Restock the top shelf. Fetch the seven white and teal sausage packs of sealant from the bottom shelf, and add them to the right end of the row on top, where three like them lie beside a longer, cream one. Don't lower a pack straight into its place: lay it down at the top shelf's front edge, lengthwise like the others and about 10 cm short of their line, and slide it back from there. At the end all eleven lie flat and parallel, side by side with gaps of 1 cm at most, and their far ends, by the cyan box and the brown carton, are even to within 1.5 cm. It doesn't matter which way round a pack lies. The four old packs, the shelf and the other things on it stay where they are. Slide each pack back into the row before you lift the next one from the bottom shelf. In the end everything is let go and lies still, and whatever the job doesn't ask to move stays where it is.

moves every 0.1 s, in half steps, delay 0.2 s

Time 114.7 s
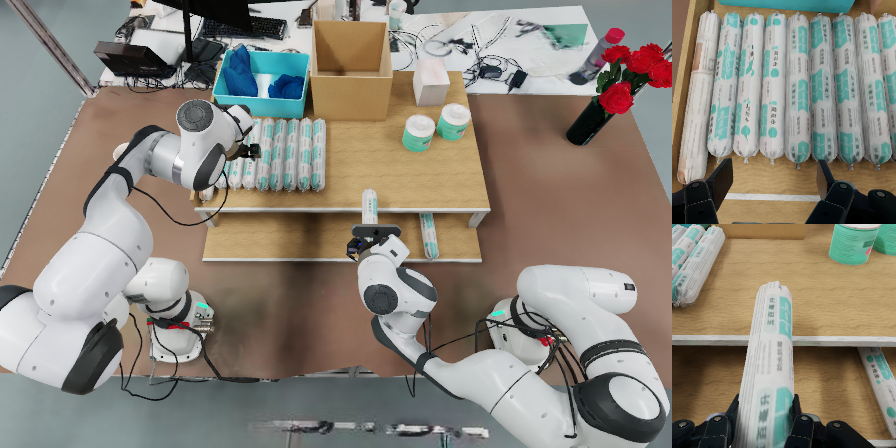C563 R526750370502569572600499498041e616683248 L433719416500592540600500500071e389650278

R472506565
R471504566
R471506566
R471506563
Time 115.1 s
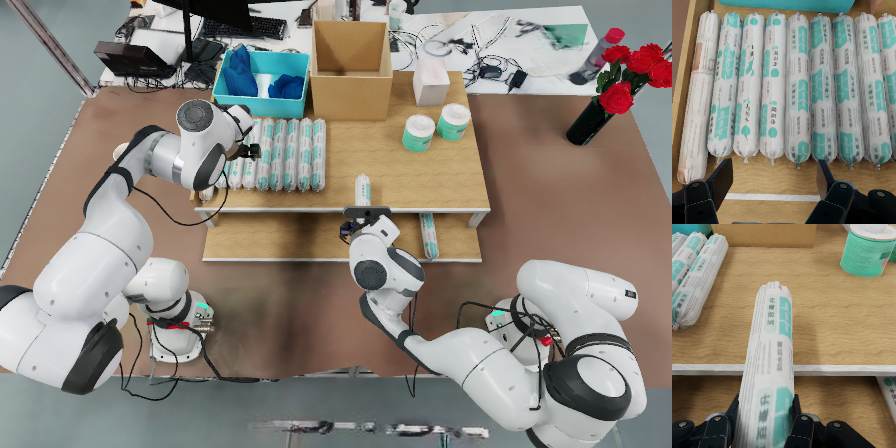C563 R522750384502569572600499498041e604681255 L433719416500592540600500500071e389650278

R472506565
R469506565
R469506565
R469510565
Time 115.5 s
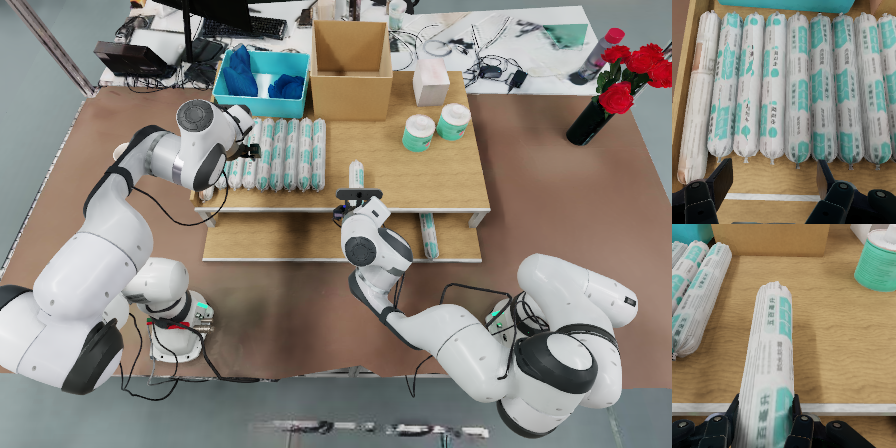C563 R517751397502569572600499498041e593681264 L433719416500592540600500500071e389650278

R471514563
R471518563
R471520561
R474518552
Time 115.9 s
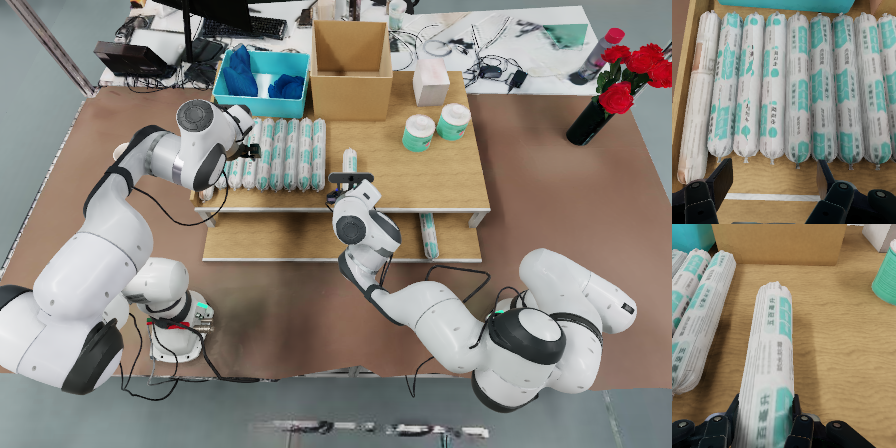C563 R512753411503569572600499498041e583681274 L433719416500592540600500500071e389650278

R476518540
R480514529
R483512523
R488512519497498503490
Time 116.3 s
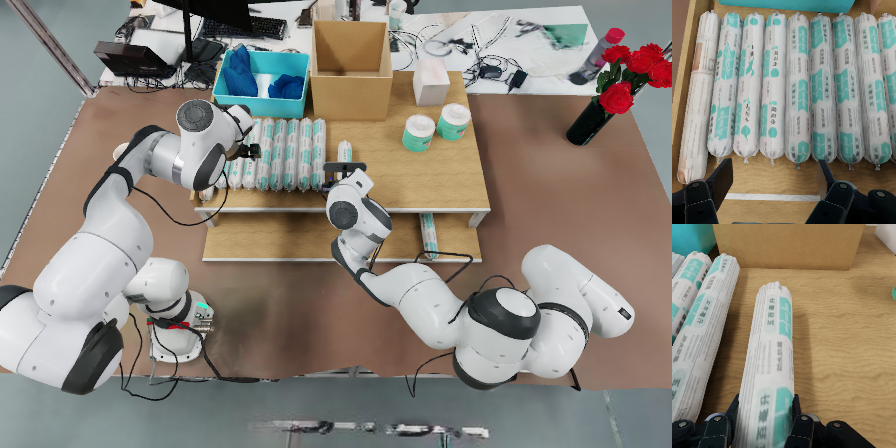C563 R508756421503569572600499498041e577683284 L433719416500592540600500500071e389650278

R489514512
R490514506
R490508504497500503490
R493508504494500502490
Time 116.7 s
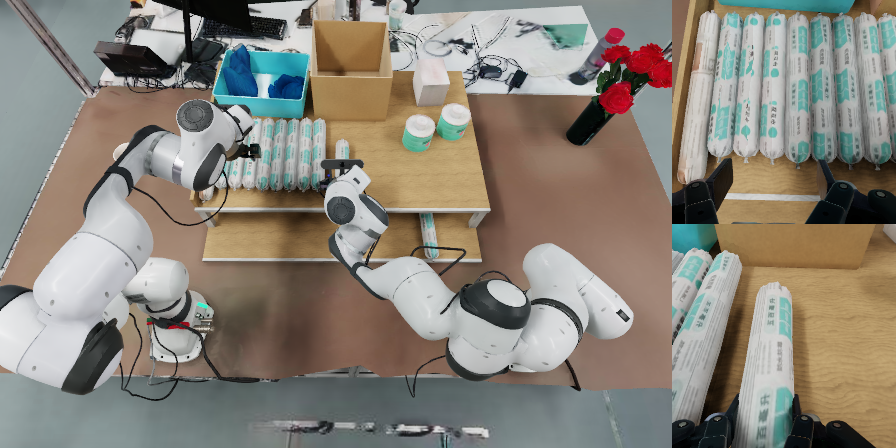C563 R507759425502570572600499498041e574684288 L433719416500592540600500500071e389650278

R493512504494500502490
R493516501494500502490
R492512500
R495508497
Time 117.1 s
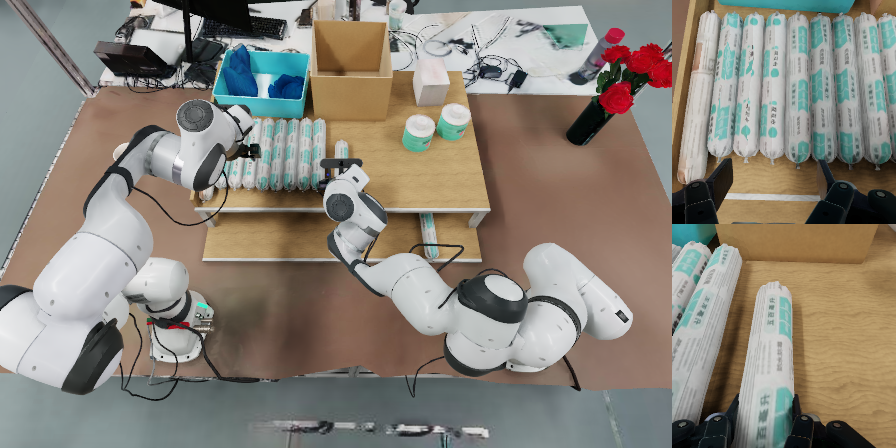C563 R506761426502571570600498498041e573684290 L433719416500592540600500500071e389650278

R496502498
R496502498
R496502498
R496502498
R496502498
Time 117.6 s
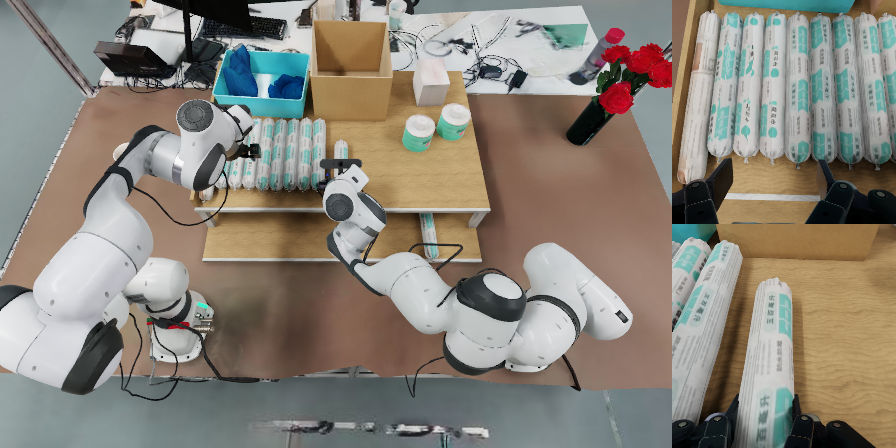C563 R506762426502572570600499498041e573684290 L433719416500592540600500500071e389650278

R496502498
R497502497
hold
hold
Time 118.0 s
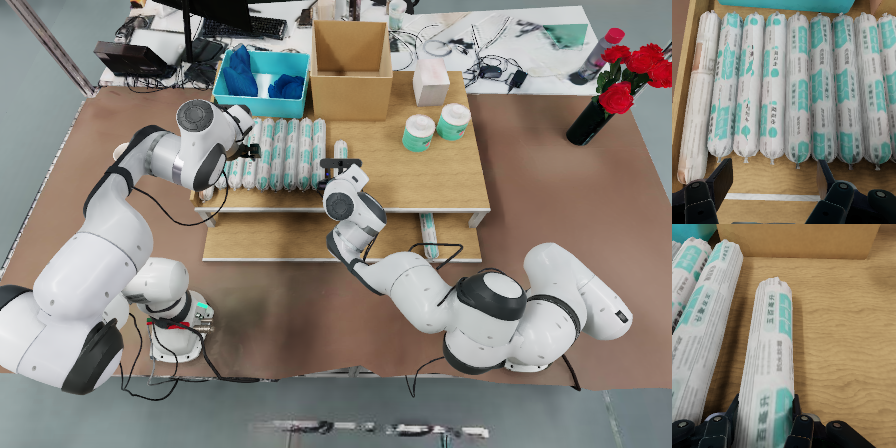C563 R505762426502572569600499498041e573684291 L433719416500592540600500500071e389650278

hold
R498502515487500501490
R495502534476500500490
R492502560465500499490
R500500500500500500490
R500500500500500500490
R504504480509498498490
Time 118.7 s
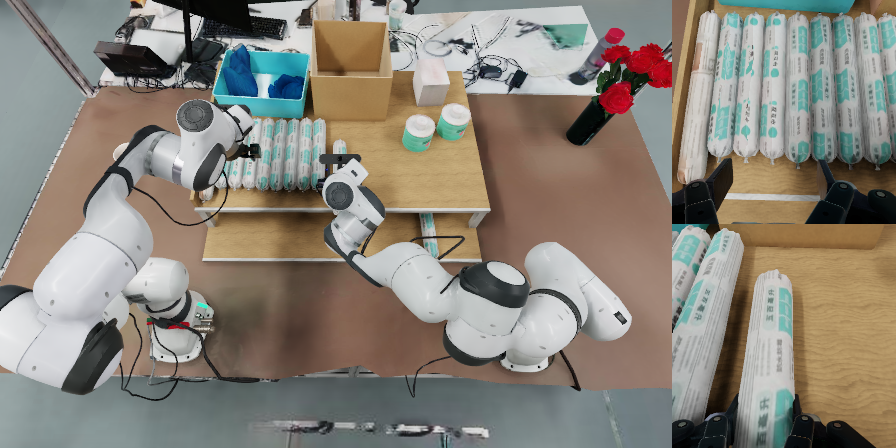C563 R505762428501578563600500499041e573680294 L433719416500592540600500500071e389650278

R505504485
R507500507
R507500507
R503498503
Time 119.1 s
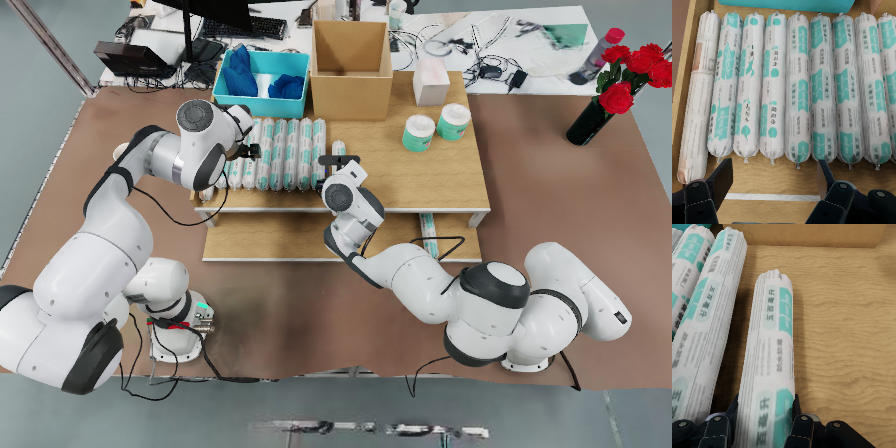C563 R504762426501577564600500499040e573680294 L433719416500592540600500500071e389650278

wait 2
R502494506499500499490
R502490511494500500490
R503494524487502501490
R502498536482502500490
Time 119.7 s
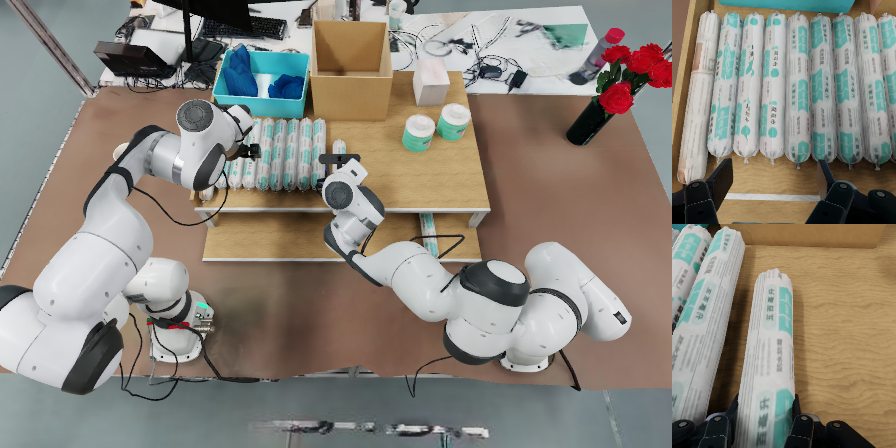C563 R505762426501577563600499499040e573680296 L433719416500592540600500500071e389650278

R499500549477502502490
R495500555474500501490
R491498559477500502490
R489498560482500500490
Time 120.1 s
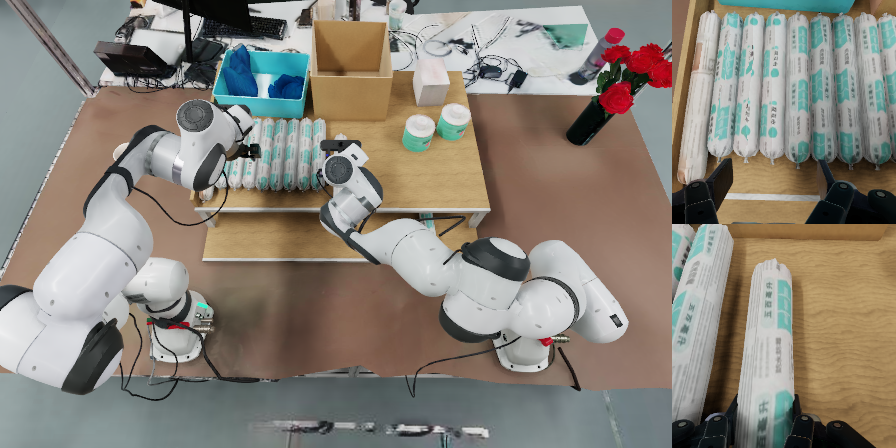C563 R506762434502585553600499498041e573676307 L433719416500592540600500500071e389650278

R487502552487500501490
R488504543490500501490
R493500531493498501490
R494498524
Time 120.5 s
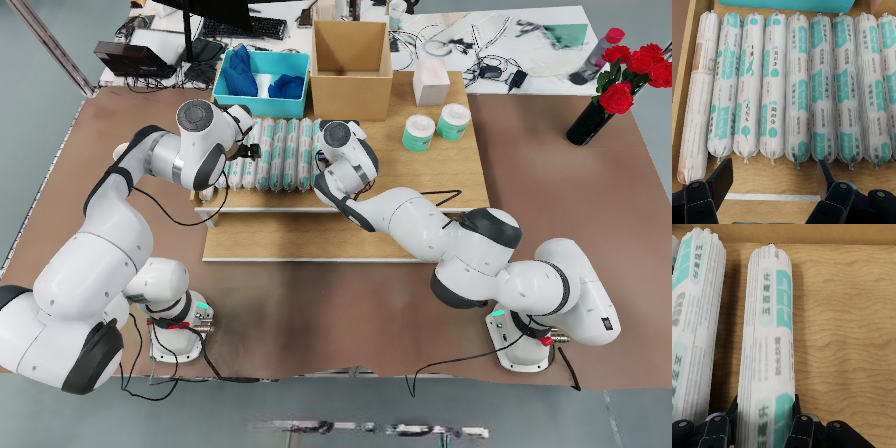C563 R505762445503591542600498497040e572677322 L433719416500592540600500500071e389650278

R495496512497500503514
R494498505499500501511
R498492510499500517511
R501490516500500533506
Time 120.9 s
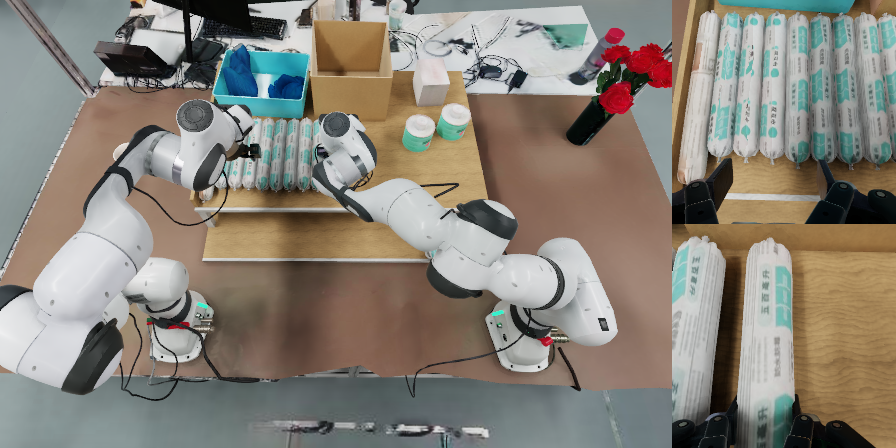C563 R504762449502592540600499498043e572677327 L433719416500592540600500500071e389650278

R507490520500498543500
R507492517500498543500
R499494514501500540500
R498496513499500535500
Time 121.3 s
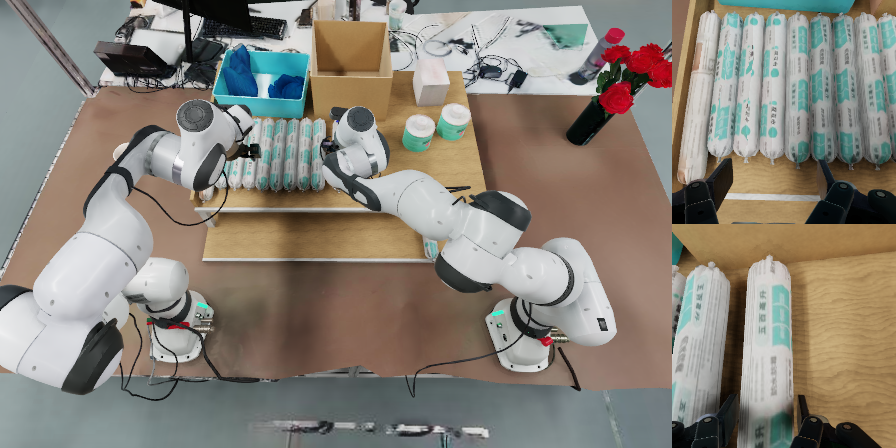C563 R504759453482590540598521497051e576671329 L433719416500592540600500500071e389650278

R490498506500498524500
R483498502500498518500
R479500497501500513500
R485500498500500508500
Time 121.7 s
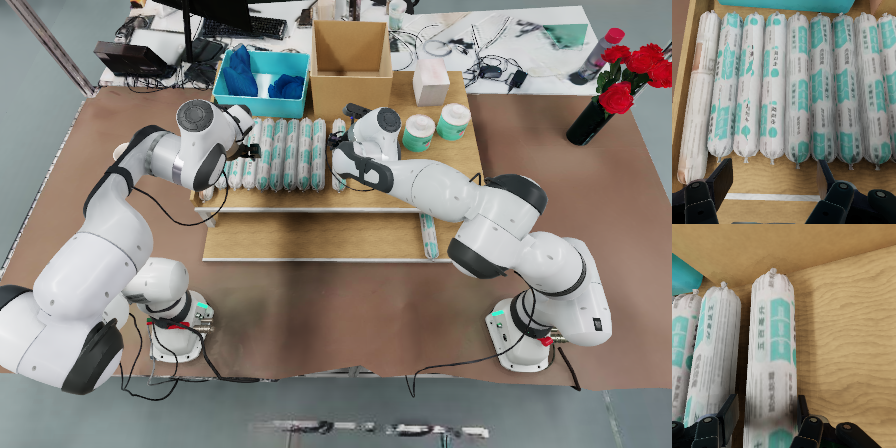C563 R504758455464584541591541497051e581665334 L433719416500592540600500500071e389650278

R485498498498500507500
R482496498500500508500
R477496499501498510500
R483498499501498507500
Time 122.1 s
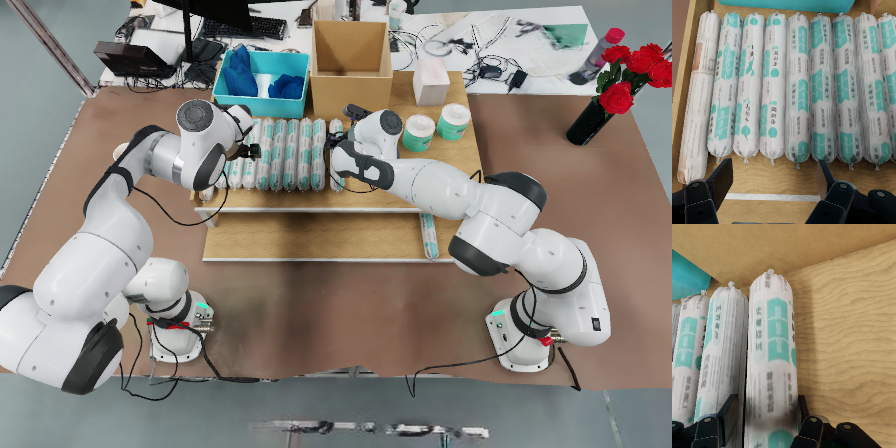C563 R501758455459582541589546497051e582665335 L433719416500592540600500500071e389650278

R490500498
R496500498
R496498498
R496498498
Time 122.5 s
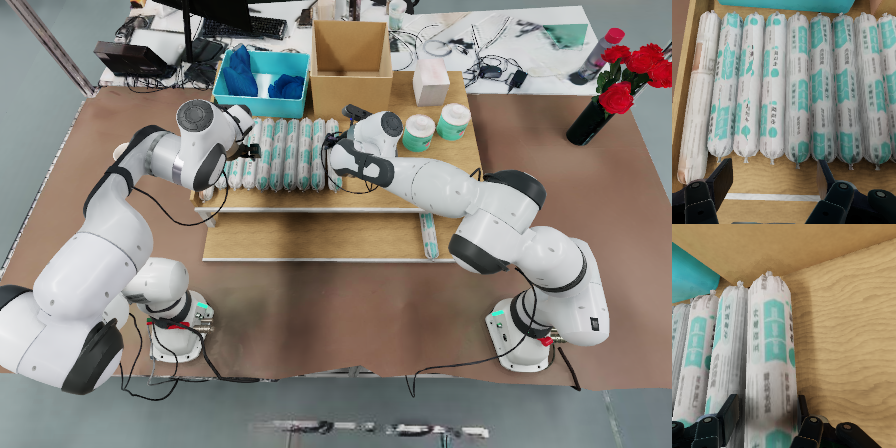C563 R499758455457580541587548498051e582665336 L433719416500592540600500500071e389650278

R496498498
hold
hold
hold
R510474494500500497500
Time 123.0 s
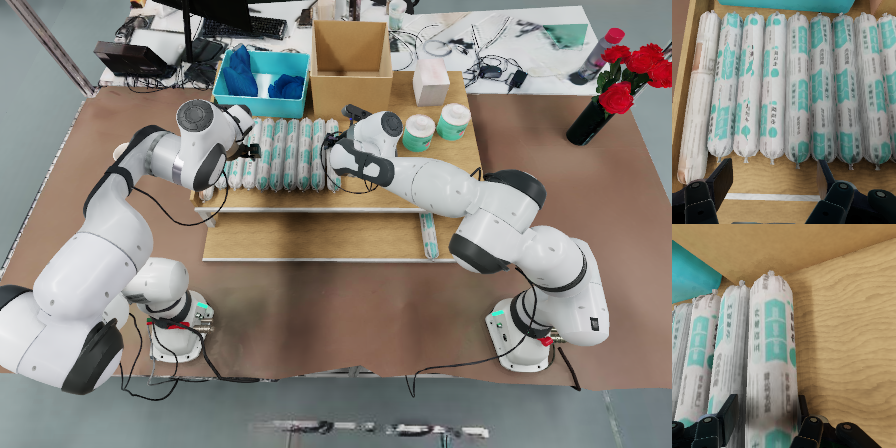C563 R499758455456580541587549498051e582665336 L433719416500592540600500500071e389650278

R522446489499500493500
R540432473501502489500
R552442462501504486500
R557480449504508486518
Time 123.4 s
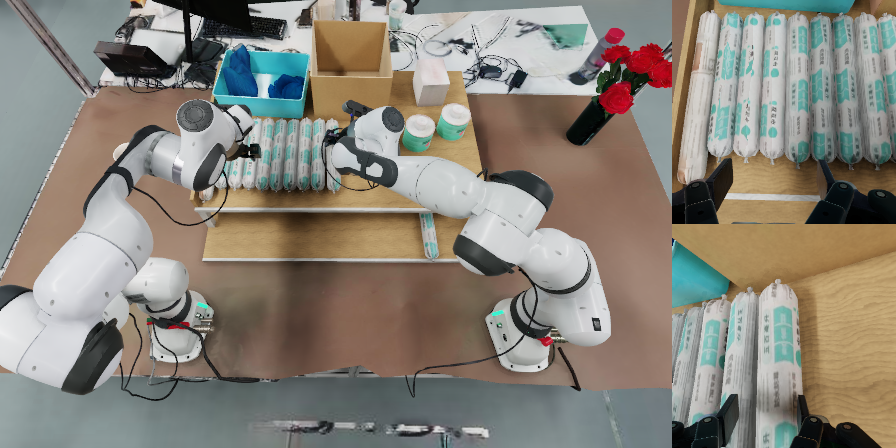C563 R500751454457581541588547499051e584662333 L433719416500592540600500500071e389650278

R552498441503510489518
R551506443503510489516
R554502444505510488506
R551498443503510489500
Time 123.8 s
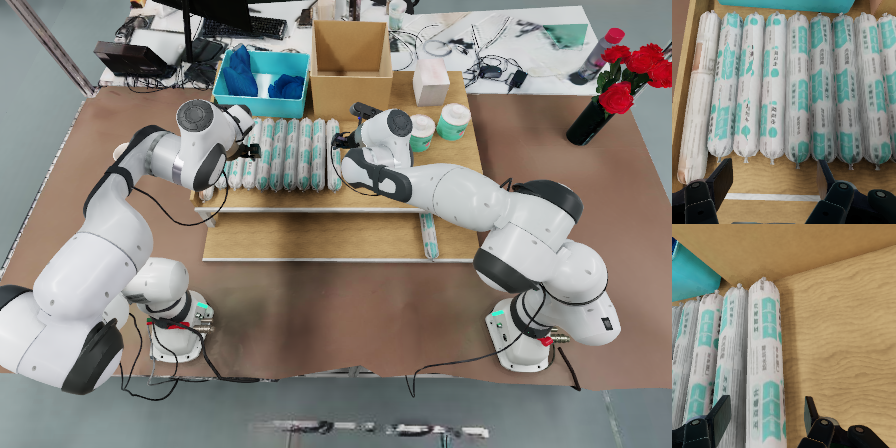C563 R509746443466583544591540496067e590655322 L433719416500592540600500500071e389650278

R553502442505510490500
R551502443505510490500
R553500445505510488500
R551498446505510488500
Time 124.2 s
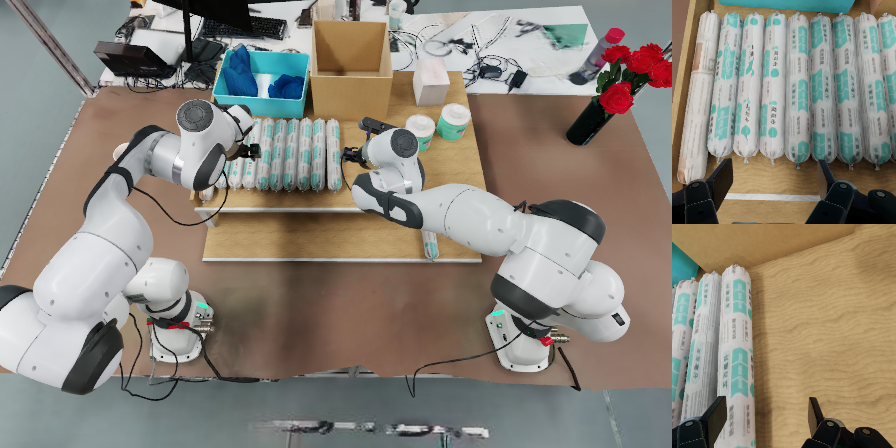C563 R518746432474584548593534491070e594652309 L433719416500592540600500500071e389650278

R551500443503510489500
R553500445505510490500
R553498445503508489500
R551496443503508489500
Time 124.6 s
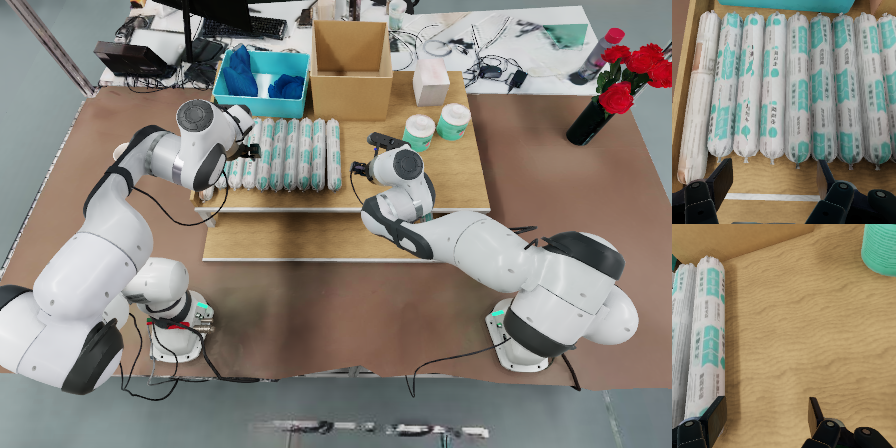C563 R527747420483584551595528486070e597653294 L433719416500592540600500500071e389650278

R551498443503510489500
R551498446505510490500
R550498445505510490500
R550496442503510489500
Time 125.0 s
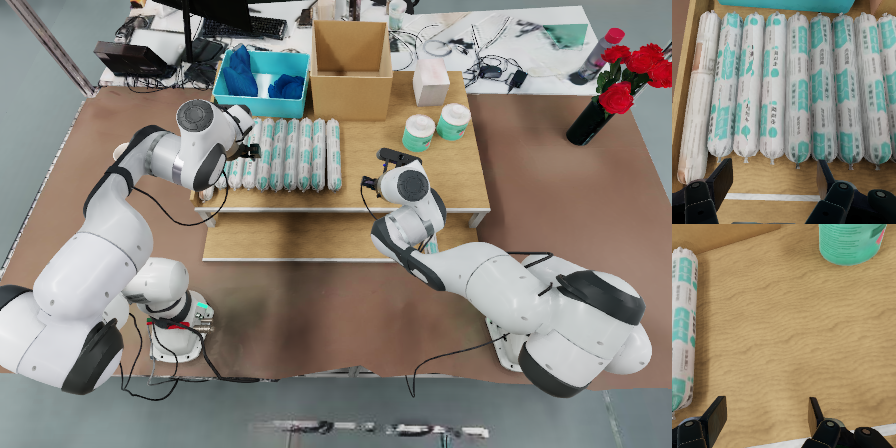C563 R536747408492584554596521482070e602657279 L433719416500592540600500500071e389650278

R551496443503508489500
R550496445505508490500
R551496443503508492500
R551496443502510490500
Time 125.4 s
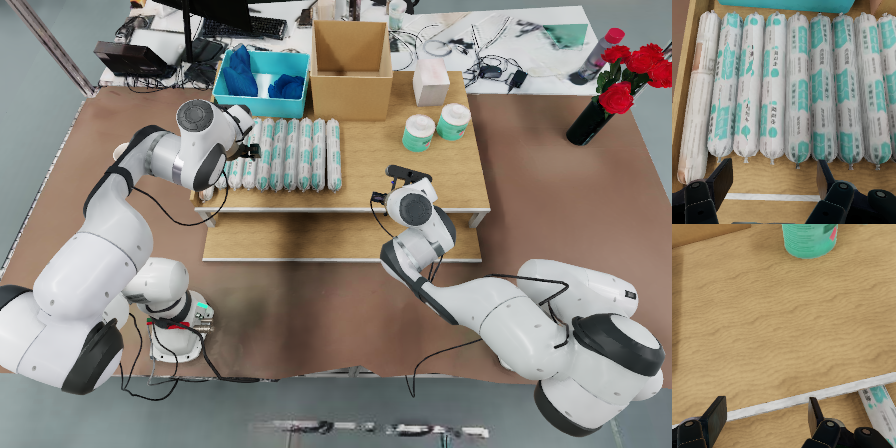C563 R545748396501583556596514477070e608665264 L433719416500592540600500500071e389650278

R549494443502510490500
R550496445503508489500
R548496446505508490500
R549496443503508492500
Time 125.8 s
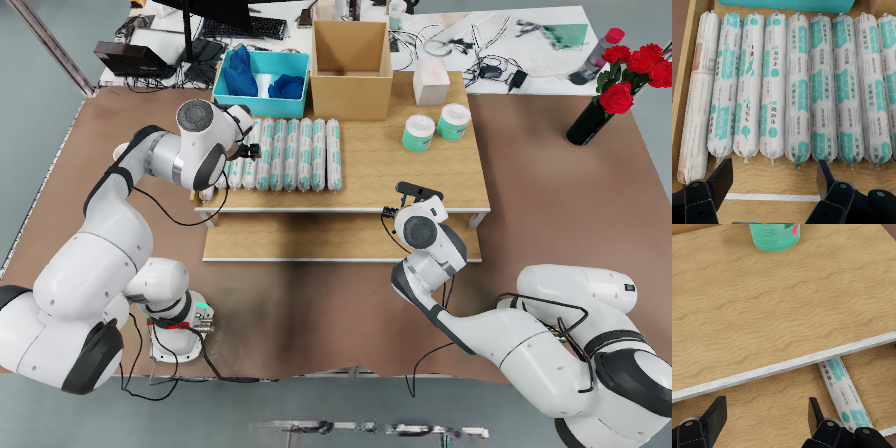C563 R554748384510582557596508472070e618672253 L433719416500592540600500500071e389650278

R549494443502508490500
R550494445502508490500
R548502446505508490500
R551510446505508490500
